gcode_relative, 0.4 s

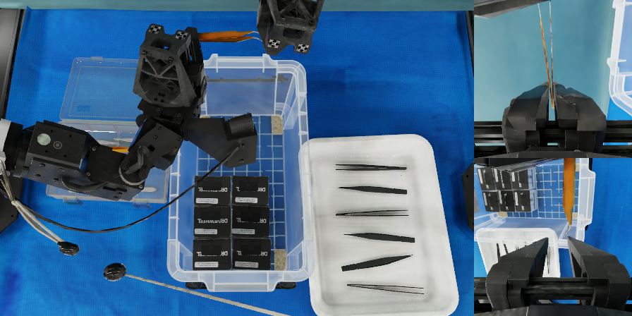R 144 -34 274, -20 18 -96, 98 -1 -21, 22. L 150 62 260, 93 -28 -24, -25 1 -97, 3. Camera -163 -2 766, 30 2 -95, 2 -100 -1

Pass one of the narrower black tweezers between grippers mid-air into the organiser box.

T1 G91 G1 X-31.6 Y-29.6 Z-10.2 A-0.3 B-1.4 C-0.2 S21.7
T2 G91 G1 X-16.5 Y31.0 Z-2.3 A-0.3 B9.0 C0.1 S0.0
